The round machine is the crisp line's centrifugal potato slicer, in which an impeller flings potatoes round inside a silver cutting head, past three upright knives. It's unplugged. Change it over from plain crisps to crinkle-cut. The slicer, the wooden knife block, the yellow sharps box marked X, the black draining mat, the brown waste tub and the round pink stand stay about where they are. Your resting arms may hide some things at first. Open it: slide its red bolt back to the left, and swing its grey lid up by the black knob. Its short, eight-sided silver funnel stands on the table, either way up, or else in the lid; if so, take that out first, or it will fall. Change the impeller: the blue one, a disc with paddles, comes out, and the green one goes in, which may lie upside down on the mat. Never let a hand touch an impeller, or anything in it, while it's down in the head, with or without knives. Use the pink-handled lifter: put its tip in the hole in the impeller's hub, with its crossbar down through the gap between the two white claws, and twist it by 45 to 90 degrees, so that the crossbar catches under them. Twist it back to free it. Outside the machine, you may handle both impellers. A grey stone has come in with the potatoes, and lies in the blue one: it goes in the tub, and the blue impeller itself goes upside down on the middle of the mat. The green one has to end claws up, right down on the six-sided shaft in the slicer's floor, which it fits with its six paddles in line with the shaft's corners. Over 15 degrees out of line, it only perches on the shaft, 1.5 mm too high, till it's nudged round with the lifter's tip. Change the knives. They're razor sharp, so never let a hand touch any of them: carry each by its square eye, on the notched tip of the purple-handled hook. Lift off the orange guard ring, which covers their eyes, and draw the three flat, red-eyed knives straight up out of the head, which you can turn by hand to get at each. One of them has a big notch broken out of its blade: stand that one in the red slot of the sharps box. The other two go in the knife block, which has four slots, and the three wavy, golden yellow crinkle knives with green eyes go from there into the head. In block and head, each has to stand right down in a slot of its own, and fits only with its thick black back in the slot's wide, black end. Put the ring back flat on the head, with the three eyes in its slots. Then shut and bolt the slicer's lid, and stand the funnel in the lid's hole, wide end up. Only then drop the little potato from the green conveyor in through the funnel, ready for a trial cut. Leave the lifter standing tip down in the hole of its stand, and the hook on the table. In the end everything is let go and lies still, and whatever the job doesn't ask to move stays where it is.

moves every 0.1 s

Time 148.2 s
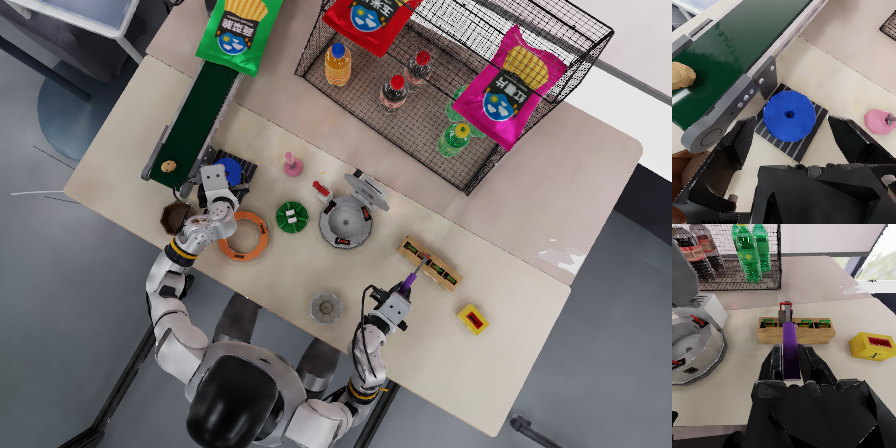C585 R539792243554552567579497438016e508791175 L434802307488571570598499518081e408778244

R500507500
R501507500
R502504500
R502502501
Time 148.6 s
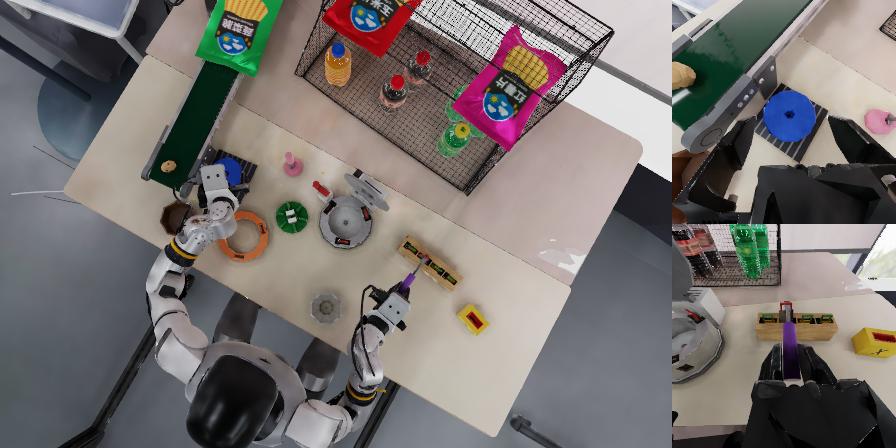C585 R538795243554552566579498438016e508791173 L434802307488571570598499518081e408778244

R501499501
hold
Re503498497
Re503498497
